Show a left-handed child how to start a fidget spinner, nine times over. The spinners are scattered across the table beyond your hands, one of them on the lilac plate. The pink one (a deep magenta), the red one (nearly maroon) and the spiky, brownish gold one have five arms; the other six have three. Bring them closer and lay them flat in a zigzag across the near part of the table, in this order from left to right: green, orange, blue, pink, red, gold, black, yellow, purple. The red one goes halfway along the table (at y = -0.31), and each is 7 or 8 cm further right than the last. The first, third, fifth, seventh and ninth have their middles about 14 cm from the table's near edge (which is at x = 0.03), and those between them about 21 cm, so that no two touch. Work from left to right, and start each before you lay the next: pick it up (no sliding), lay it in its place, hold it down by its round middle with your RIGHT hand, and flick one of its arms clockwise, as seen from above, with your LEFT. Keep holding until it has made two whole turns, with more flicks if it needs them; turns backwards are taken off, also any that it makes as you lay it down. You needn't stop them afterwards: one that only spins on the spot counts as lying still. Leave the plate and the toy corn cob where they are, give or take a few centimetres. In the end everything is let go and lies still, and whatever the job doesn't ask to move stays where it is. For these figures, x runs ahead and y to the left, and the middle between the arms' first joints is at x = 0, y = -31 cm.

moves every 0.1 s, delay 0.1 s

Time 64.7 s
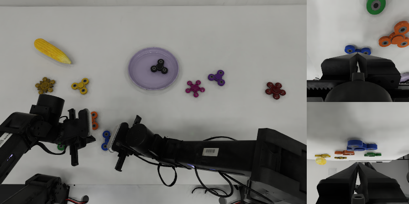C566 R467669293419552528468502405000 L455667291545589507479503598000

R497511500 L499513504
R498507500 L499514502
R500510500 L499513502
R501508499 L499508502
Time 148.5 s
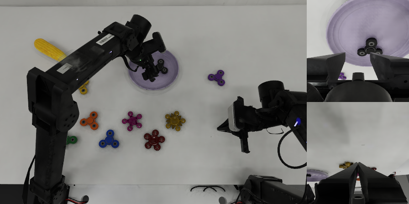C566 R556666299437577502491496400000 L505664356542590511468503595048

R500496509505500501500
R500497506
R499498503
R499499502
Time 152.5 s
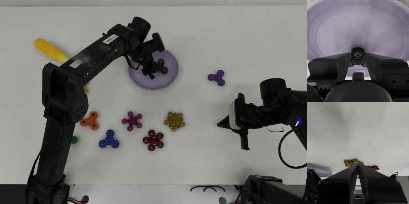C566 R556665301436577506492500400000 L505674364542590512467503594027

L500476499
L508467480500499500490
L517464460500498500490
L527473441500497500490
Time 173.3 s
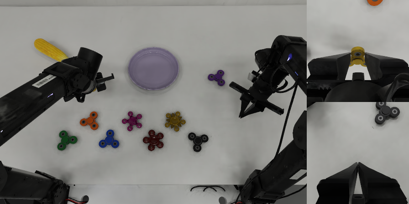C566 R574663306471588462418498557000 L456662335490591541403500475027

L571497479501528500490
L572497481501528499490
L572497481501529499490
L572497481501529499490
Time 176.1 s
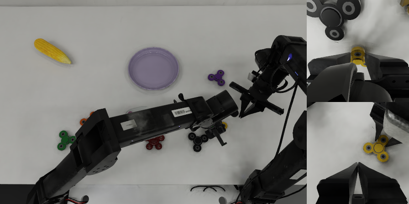C566 R574664306471588462418498557000 L555675307539591516458502591028

R476507501 L499491500500500500512
R479509501 L499483499
R489507501 L493479489502497496500
R496504502 L487476479504494492500
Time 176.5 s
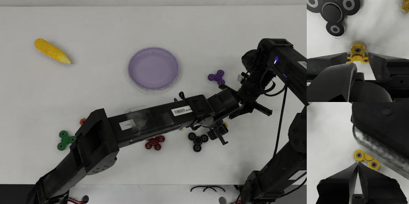C566 R566665306471588461417498556000 L555672307539590517458502591041

R500502501 L489483478504493491500
L494492481504493491500
L496499491503494495500
L499498500502496498500
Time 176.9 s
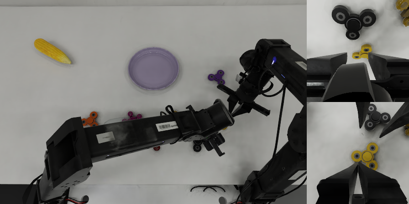C566 R565666306471588462418498557000 L551667299546586524452502588041

L501497502
L499497501
L499498501
L499498501
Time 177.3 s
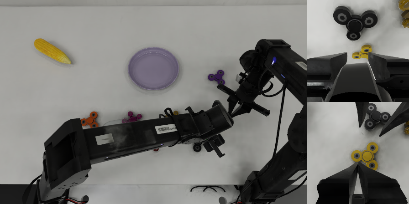C566 R565666306471588462418498557000 L551667299546585525451501587041

hold
hold
hold
hold
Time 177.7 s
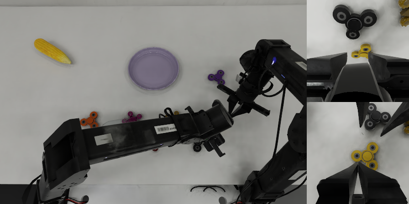C566 R565666306471588462418498557000 L551666299546585525450501587041

hold
hold
hold
hold
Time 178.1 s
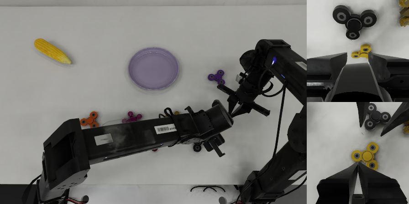C566 R565666306471588462418498557000 L551667299546585525450501587041

R494500500 L505500499500500500460
R488500501 L510501499500500500460
R482505501 L513503498500500500474
R480510501 L512507497499500501494
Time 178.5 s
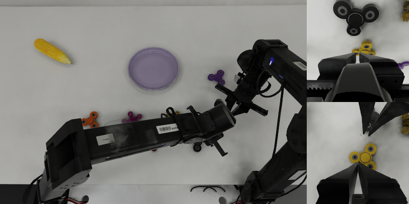C566 R563666306471588462418498557000 L553666299547584526450501587003

R486512501 L510510497
R493511501 L508512498
R498509501 L505514499
R499508501 L504514500
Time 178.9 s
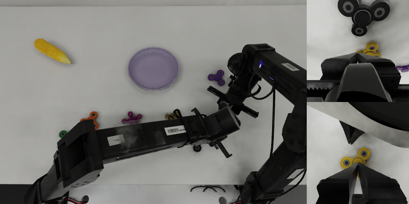C566 R558670306471588462418498557000 L556669299546585525450502587000

R499507501 L502514500
R499507500 L501517499
R499505500 L500512499
R500504501 L501506500
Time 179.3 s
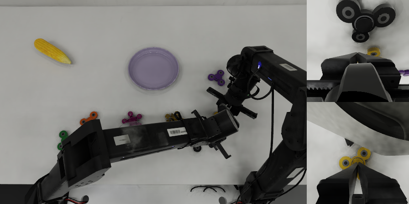C566 R558672306471588462418498557000 L557673299547585525450502587000

R500504501 L501503500
R500504501 L501503500
R500504501 L501503500
R500504501 L501503499
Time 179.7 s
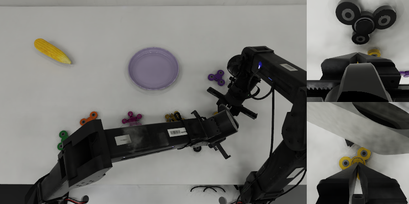C566 R558672306470587462418497558000 L557674299547585525450502587000

R500504501
R500504501
R500504501
R500504501
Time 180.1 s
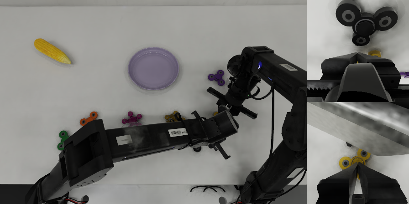C566 R558672306470587462418497558000 L557674299546585525450502587000

R500504501
R500504501
R500504501
R500504501
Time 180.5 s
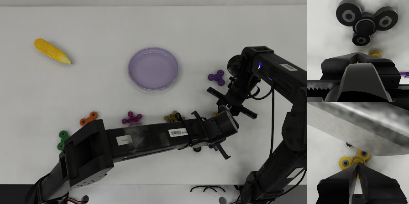C566 R558672306470587462418497558000 L557675298546585525450502587000

R500504501
R500504501
R500504501
R500504501 L481500526
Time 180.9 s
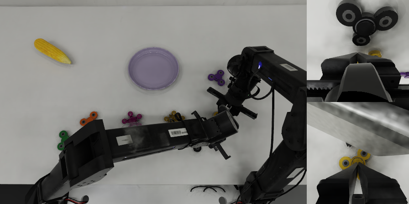C566 R558672306470587462418497558000 L557675298546585525450501587000

R500504501 L462501552
R500504501 L458484548
R500504501 L466468526
R500504501 L485476499500504500500
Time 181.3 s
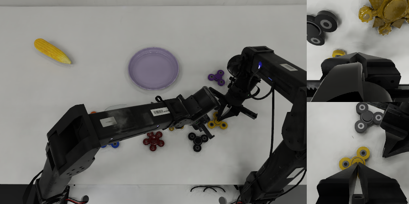C566 R558672306470587462418497558000 L545671314546585527447501585000

R500504501 L495490495499503500500
R500504501 L496503497
R500504501 L497503497
R500504501 L498502498
